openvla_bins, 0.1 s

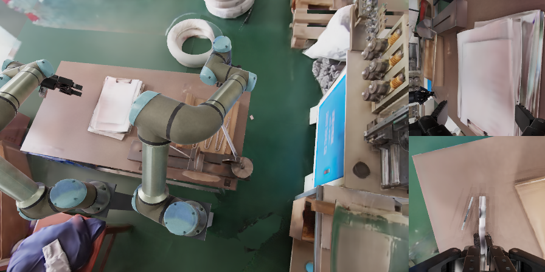R 106 -273 1255, 11 33 94, -42 87 -26, 9. L -623 -225 1203, 86 29 42, -48 19 86, 87. Camera 1130, -11 -33 -94

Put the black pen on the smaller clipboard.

127 127 124 128 128 128 0 124 127 126 128 128 128 255
